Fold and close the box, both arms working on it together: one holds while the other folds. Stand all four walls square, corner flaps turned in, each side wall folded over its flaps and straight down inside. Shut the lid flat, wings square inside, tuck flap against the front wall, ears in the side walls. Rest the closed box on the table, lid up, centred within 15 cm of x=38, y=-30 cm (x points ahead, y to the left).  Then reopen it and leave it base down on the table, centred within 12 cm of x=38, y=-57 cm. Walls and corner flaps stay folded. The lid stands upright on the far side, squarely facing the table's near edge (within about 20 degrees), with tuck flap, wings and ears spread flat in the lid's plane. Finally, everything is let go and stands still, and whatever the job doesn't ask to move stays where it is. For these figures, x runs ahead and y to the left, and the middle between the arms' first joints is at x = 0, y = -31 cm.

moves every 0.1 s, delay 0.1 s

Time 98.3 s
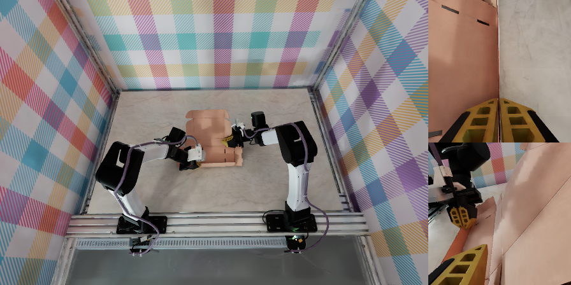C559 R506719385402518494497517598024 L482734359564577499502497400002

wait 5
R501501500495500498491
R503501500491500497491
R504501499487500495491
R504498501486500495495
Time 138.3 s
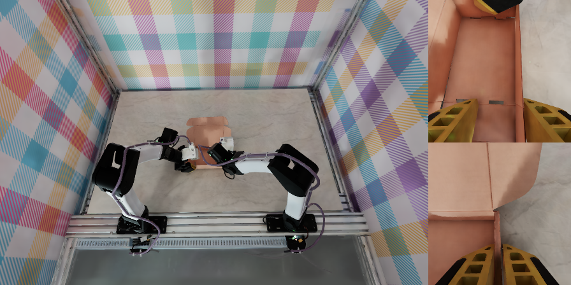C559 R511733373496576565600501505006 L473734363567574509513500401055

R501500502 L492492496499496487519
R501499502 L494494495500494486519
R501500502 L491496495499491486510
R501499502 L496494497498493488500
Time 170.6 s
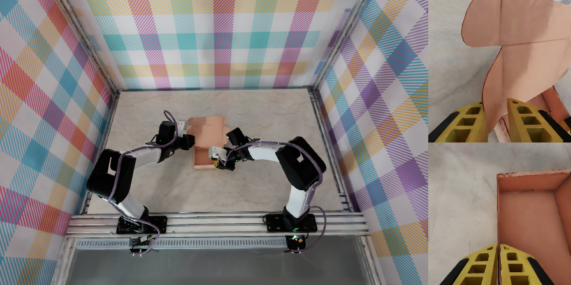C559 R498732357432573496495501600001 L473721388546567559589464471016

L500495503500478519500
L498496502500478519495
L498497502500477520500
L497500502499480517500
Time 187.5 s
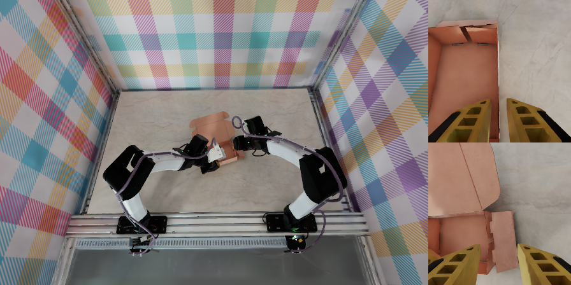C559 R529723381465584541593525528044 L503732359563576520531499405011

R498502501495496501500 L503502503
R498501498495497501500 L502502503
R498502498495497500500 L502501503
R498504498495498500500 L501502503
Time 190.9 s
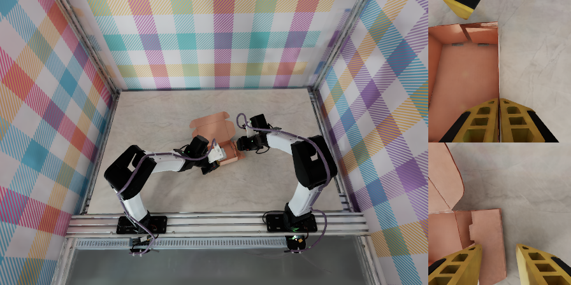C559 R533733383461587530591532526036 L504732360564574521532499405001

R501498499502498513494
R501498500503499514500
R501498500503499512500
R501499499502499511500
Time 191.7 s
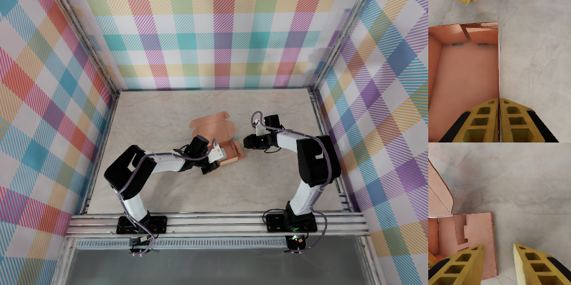C559 R538732385443577529582552523031 L504732360564574521532499405001

R495503494501497504500
R495503495501498502500
R496504494
R497504495
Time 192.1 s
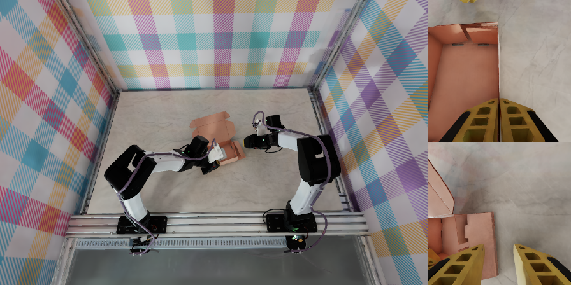C559 R537732385441576529581553524031 L504732360564574521532499405001

R498503496
R498501498
hold
hold
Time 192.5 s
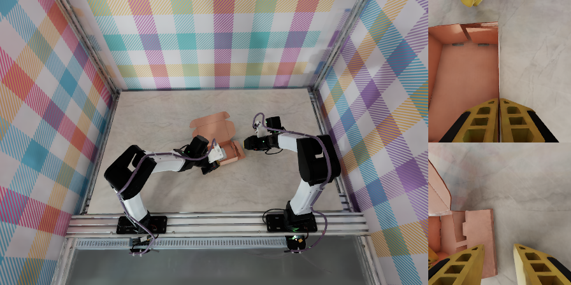C559 R537733384441575529581554524031 L504732360564574521532499405001

hold
hold
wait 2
R499494499500499496505
R498488499501499491505
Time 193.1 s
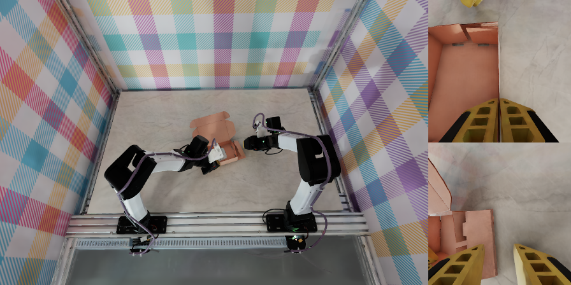C559 R537733384441575529580554525031 L504732360564574521532499405001

R498482499501499487510
R500475503503499483507
R498472505506501480500
R495476503507502476500
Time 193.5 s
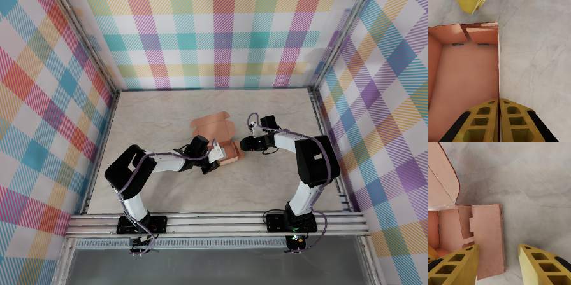C559 R534731382446580526584547528042 L504732360564574521532499405001

R492483499507502474500
R493485499507504473500
R503488503506506478500
R511490508506508484500
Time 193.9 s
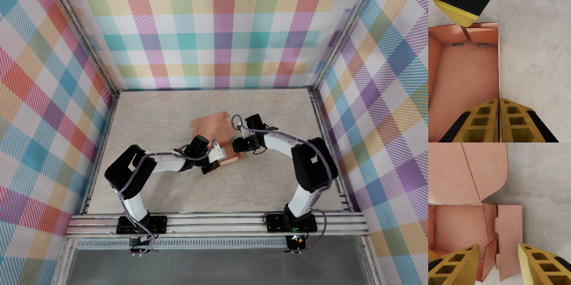C559 R526729379461588528589528536042 L504732360564574521532499405001

R516494510505509489500
R515495510504508491500
R513498509504507493500
R512502508503506494500
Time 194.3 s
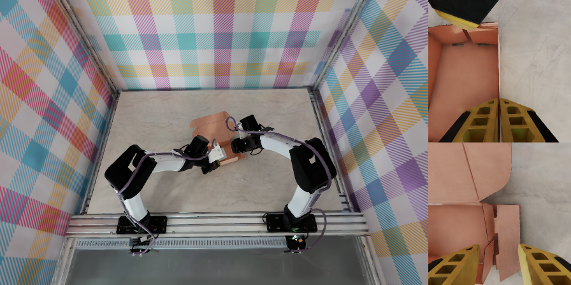C559 R527729380470590531592519535042 L504732360564574521532499405001

R510505507502505495500
R509508506502505496500
R509510506502505496500
R510512505501505496500
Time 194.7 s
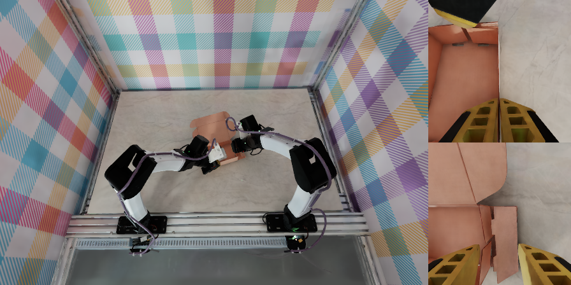C559 R527730380471590532592518534042 L504732360564574521532499405001

R509512506501505496500
R509511506502505496500
R509510506502505496500
R510510504501505495500
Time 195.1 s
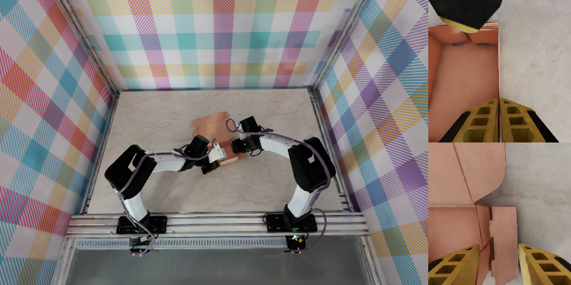C559 R527731381470589534592518534042 L504732360564574521532499405001

R510510504500505495500
R510509504500505495500
R510509504500505495500
R510509504500505495500
R510509504500504495500
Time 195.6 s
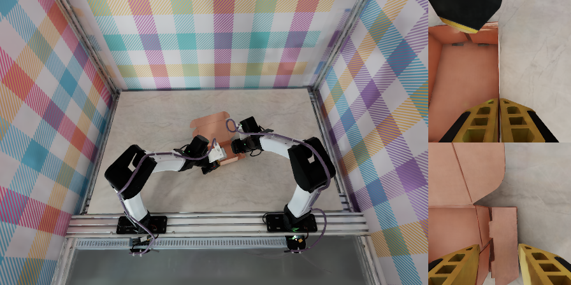C559 R527731381470589534592518534042 L504732360564574521532499405001

R510509504500504495500
R509503503500504495500
R508497503500504495500
R507491503500504495500
R506484502500504495500
R508486503500504495500
R510488504500504496500
R508488505501503497500
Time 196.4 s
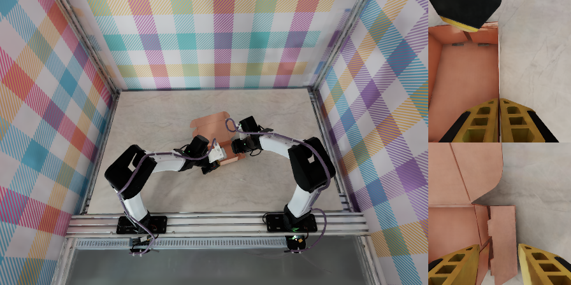C559 R528731380472590533593516533042 L504732360564574521532499405001

R508488505501503497500
R507488505501503497500
R507488505502503497500
R506488505502503497500
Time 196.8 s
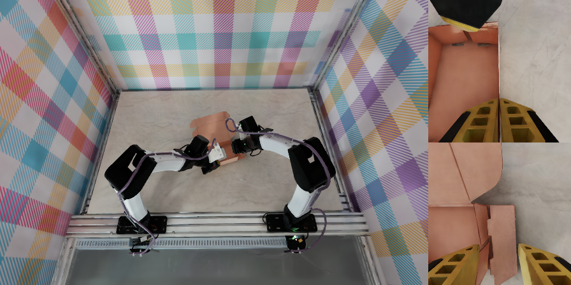C559 R528731380473590533593516533042 L504732360564574521532499405001

R506488505502503498500
R505488505502502498500
R503489504
R501491503
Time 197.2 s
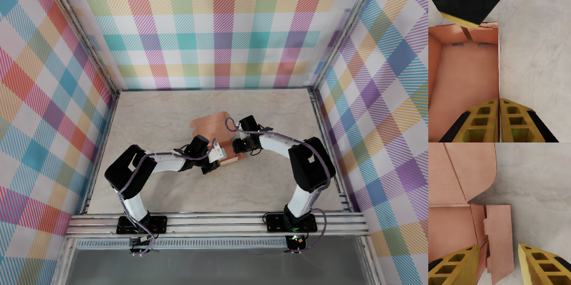C559 R529730381476591533594513532042 L504732360564574521532499405001

R500493502
R500495502
R499498502
hold
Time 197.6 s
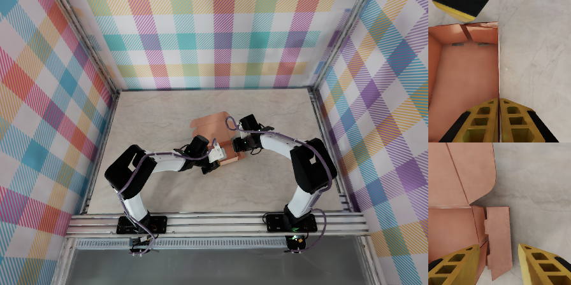C559 R529729381476591534594513532042 L504732360564574521532499405001

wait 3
R501500501
R502500501
R503500502
R503500501
R501502501
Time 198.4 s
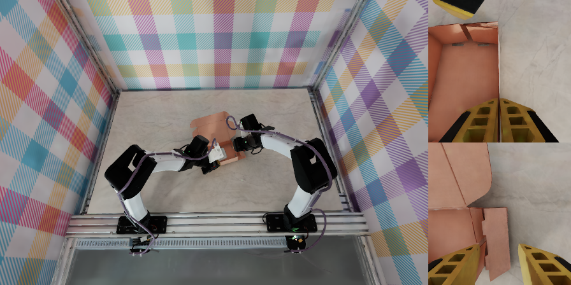C559 R530728382476591535594513531042 L504732360564574521532499405001

R500504500
R499505499
R499507499
R499509499
R499511499
R499513499
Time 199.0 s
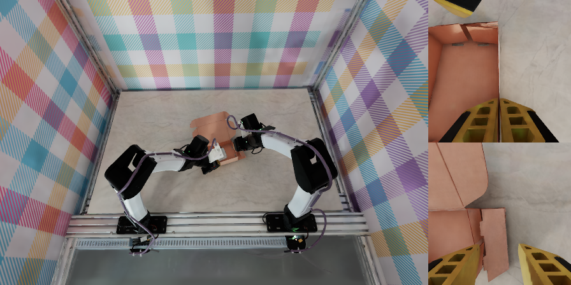C559 R530728382476591535594513530042 L504732360564574521532499405001

R499517498
R499520497
R500523495
R500523494497499500500
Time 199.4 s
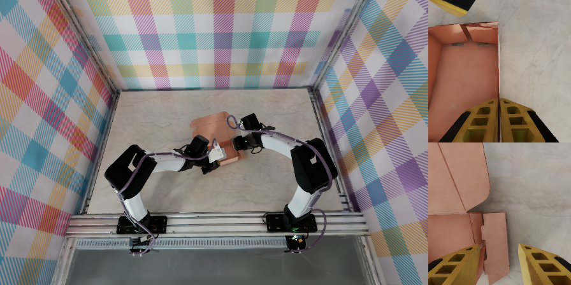C559 R530728383475590537594513530042 L504732360564574521532499405001

R500522494497499499500
R501522494497499499500
R501522493496499499500
R501522492496499499500
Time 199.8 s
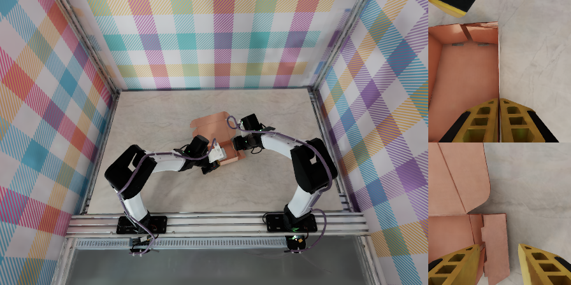C559 R530728384475589538594514531042 L504732360564574521532499405001

R501522492496499499500
R501519493496499499500
R500512496
R499505498
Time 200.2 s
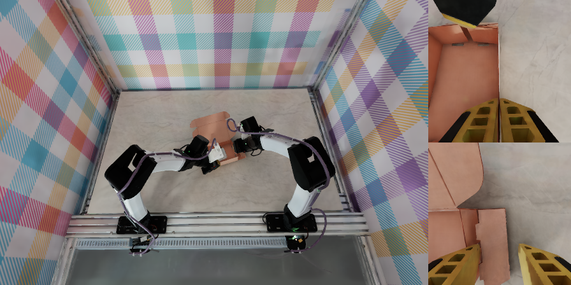C559 R530733382476590535594514530042 L504732360564574521532499405001

R499502499
hold
hold
R502488500
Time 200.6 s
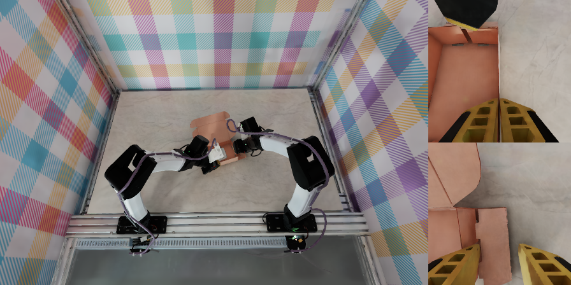C559 R530733382476590535594513530042 L504732360564574521532499405001

R504475501
R506463501
R507452503
R509455490507499501500
R509464476513499503500
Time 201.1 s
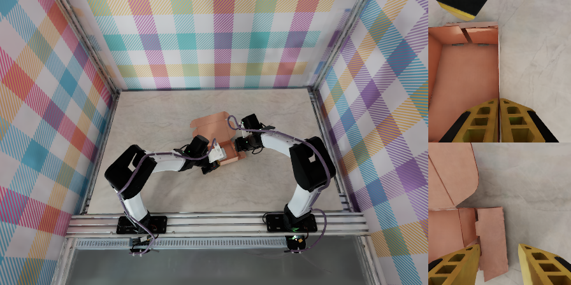C559 R532729383477591534595513529042 L504732360564574521532499405001

R511478462517499502500
R510485462520500502500
R506484471523500503500
R506480478525502505500
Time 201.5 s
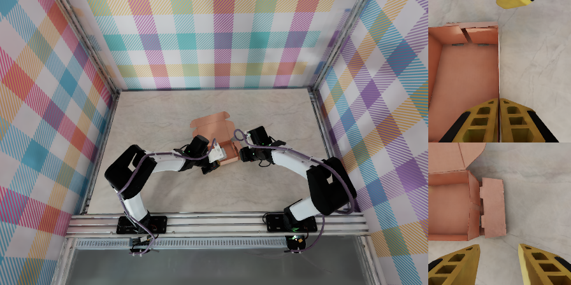C559 R536727368475587542594511533042 L504732360564574521532499405001

R503477493521503505500
R499485506520504506500
R495494515519504506500
R496503514518504506500
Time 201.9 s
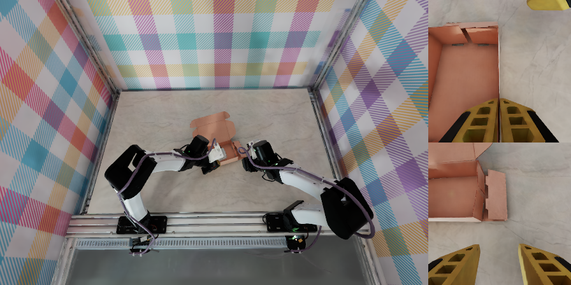C559 R538727361472579555593508535042 L504732360564574521532499405001

R494502514517504506500
R493497517517504507500
R492491519515503506500 L499498500501500498499
R492488519513503506500 L498497499502500495499
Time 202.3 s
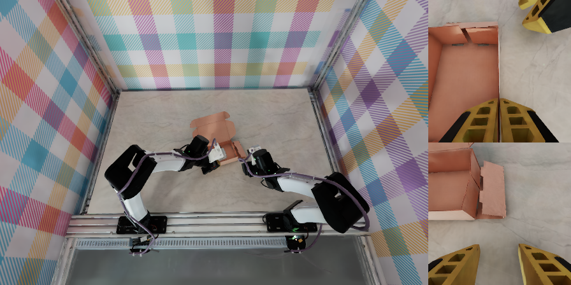C559 R538734361472573562594507535042 L504732360564574521532499405001

R492487518510503505500 L498496499502500494499
R494490515508502504500 L500495500502500493499
R495494512506502503500 L500494501501500492499
R496496511506502502500 L500494501501500491499
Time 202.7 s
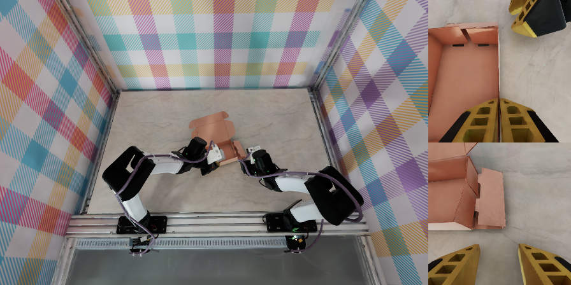C559 R537734364470569566594508534042 L503732359567570523531501405001

R497494509505502502500 L500495501500500493499
R498492508505502502500 L501496502500500495500
R498489508505502502500 L501497502499500496499
R498490507505502502500 L501498501499499497499
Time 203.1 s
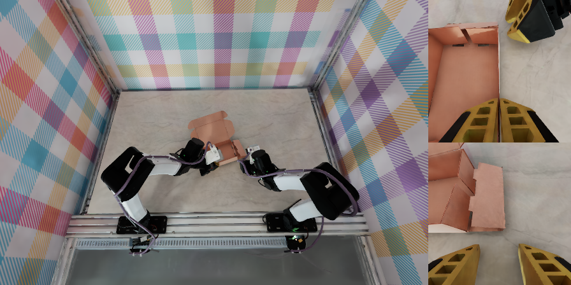C559 R536735365470569566594508534042 L503731359570568524531501405001

R499491506504502501500 L501498501
R499491506504502501500 L501498501
R499493505503502501500 L501498501
R498493504503501501500 L501498501
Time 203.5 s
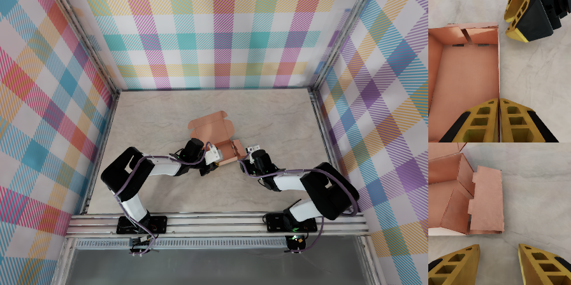C559 R536734366470567568594508534042 L503731359570567524531501405001

R498494503 L501498501
R498495503 L501498501
R499496502 L501498501
R499497502 L501498501
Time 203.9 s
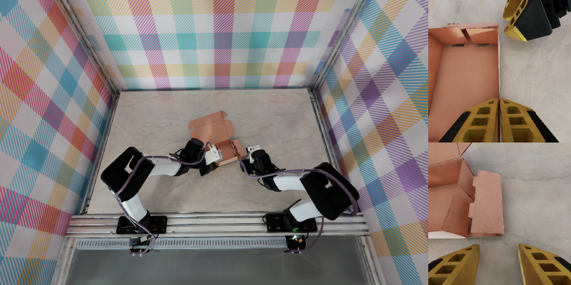C559 R536734366471566569594507533042 L503731359570567524531501405001

R499497501 L501498501
R499497501 L501498501
R499497501 L501498501
R499497501 L501498501
R499498501 L501498501
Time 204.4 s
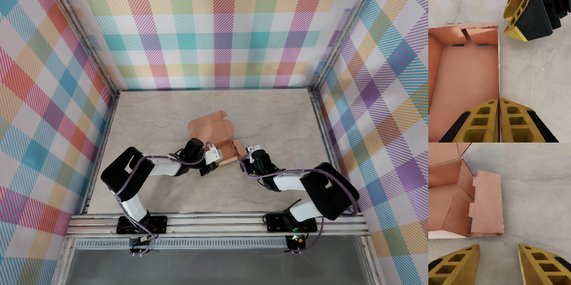C559 R536734366471566569594508533042 L503731359570567524532501405001

R499498501 L501498501
L501498501
L501498501
L502499501
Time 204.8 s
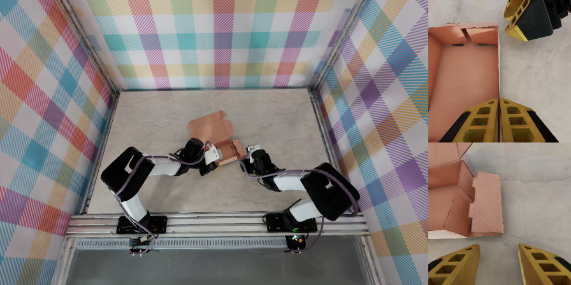C559 R536733367470566569594508533042 L503731359571567524532499405001

L502499501
L502499501
L502499501
L502499501
R498500502 L502498501
R497500503 L502499501
R496501503499499501500 L501499501
R496503503 L502499501
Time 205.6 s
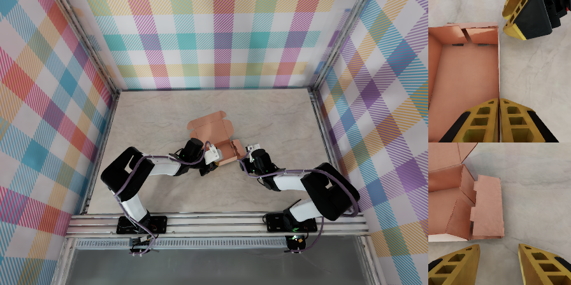C559 R535732367470565570594508533042 L503731359571567524532499405001

R497504503 L501499501
R497506504 L501499501
R498507504497499500500 L501499501
R498509504497498499500 L501499501
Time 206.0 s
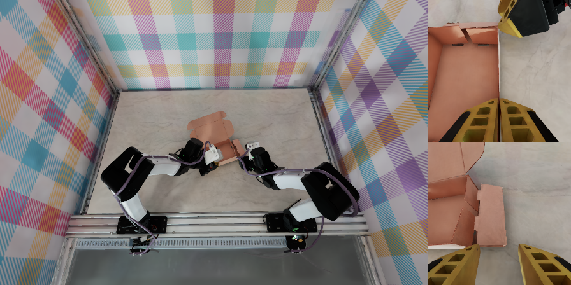C559 R534730369469563571594508533042 L503731359571567523532499405001

R499508503497498499500 L501499501
R500507503497499499500 L501499501
R501505502497498499500 L501499501
R502506501496498499500 L501499501
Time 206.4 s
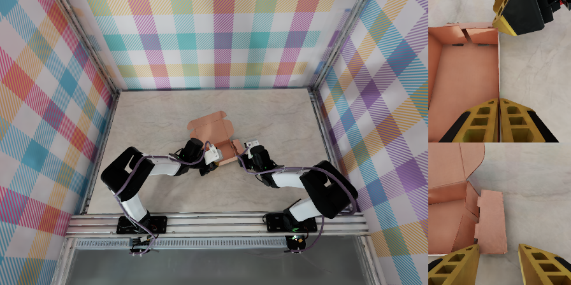C559 R533729372469562572594509533042 L503731359571567523532499405001

R504506500495498499500 L501499501
R505506499494498500500 L501499501
R506504498494497500500 L501499501
R506502498495497501500 L501499501
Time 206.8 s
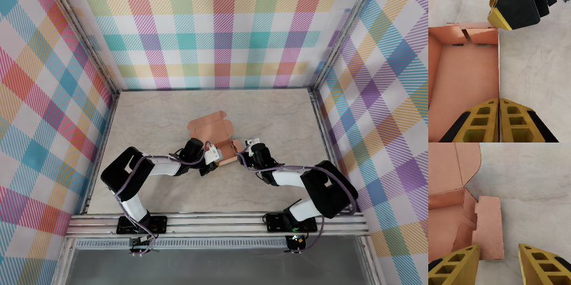C559 R535728373469563571594510531042 L503731359571566523532499405001

R506501498495496502500 L501499501
R506501498495496503500 L501499501
R506502497495496503500
R503503495496496502500
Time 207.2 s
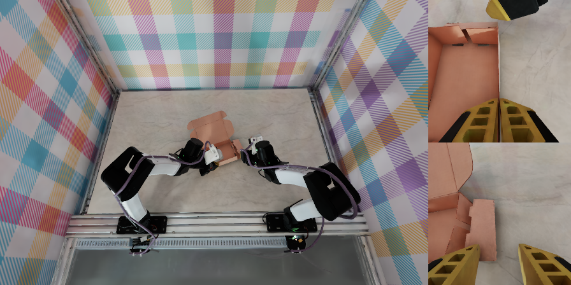C559 R537727374468563571594514531042 L503731359571566523532499405001

R499504495496496501500
R498506494496496500500
R499506495496496499500
R499506495497497499500
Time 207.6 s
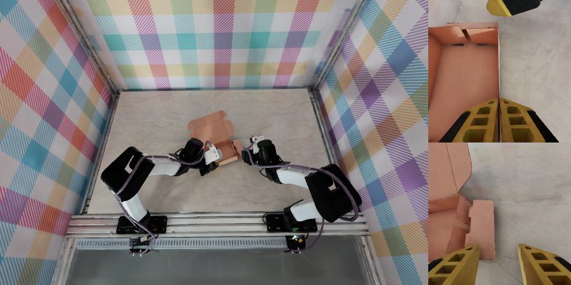C559 R538727374466563570594515531042 L503731359571566523532499405001

R500505496497497499500
R500505496498497500500
R501504497
R500503498
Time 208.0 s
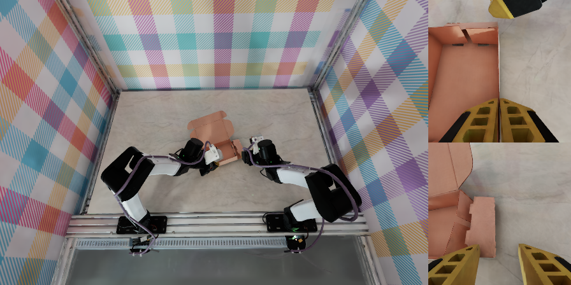C559 R538727374465564568593516533042 L503731359571566523532499405001

R500503498
R500503498
R501503498
R501503499
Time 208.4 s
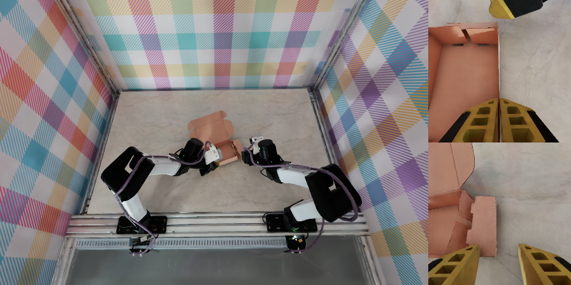C559 R537727373464564567593516534042 L503731359571566523532499405001

R501503499
R501503499
R501502499
R501502499
R501502499
R501502499
R501502499
R501502499
R501502499
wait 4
R499495504494500499500
R497489509487499499500
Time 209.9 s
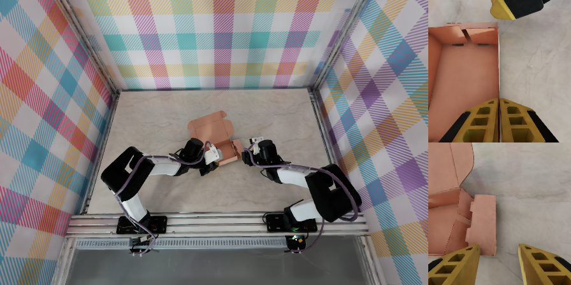C559 R538728373464565567593516534042 L503731359571566523532499405001

R495483514482498499511
R493480514480497500511
R490495505475495497506
R488508498471494495500
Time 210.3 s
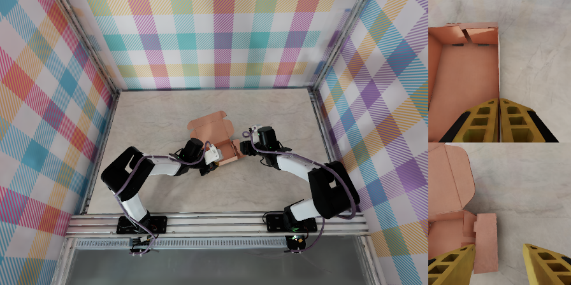C559 R536720381464571560593520532052 L503731359571566524532499405001

R485513496470493494500
R486511495471493495500
R490507492478494496500
R494507488484496498500
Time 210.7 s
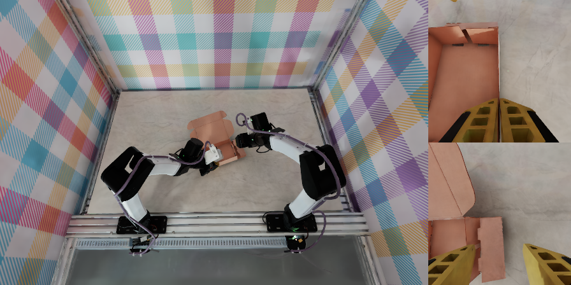C559 R531722385465585538592524531052 L503731359571566524532499405001

R496509485489497498500
R495509487492498499500
R494509492495498499500
R494509493496498500500
